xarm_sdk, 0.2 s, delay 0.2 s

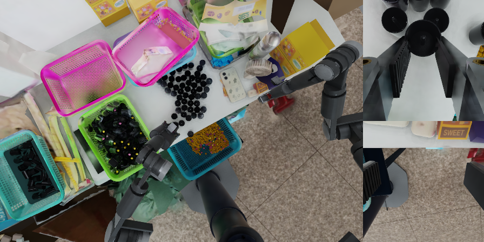R 463 -416 142, -2 3 -100, -1 -100 -3, 75. L 539 9 69, 12 -34 -93, -94 -34 0, 25. Camera 513 -21 975, 4 -1 -100, -47 -88 0
right.set_servo_cartesian([462.9, -416.0, 142.1, -178.4, 1.0, -0.5])
right.set_gripper_position(850)
left.set_servo_cartesian([538.8, 9.3, 69.2, -180.0, -21.4, -70.1])
left.set_gripper_position(284)

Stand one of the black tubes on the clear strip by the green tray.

right.set_servo_cartesian([461.8, -414.4, 140.1, -178.4, 1.2, -0.4])
left.set_servo_cartesian([540.5, 9.9, 89.7, -180.4, -21.6, -69.8])
left.set_gripper_position(242)
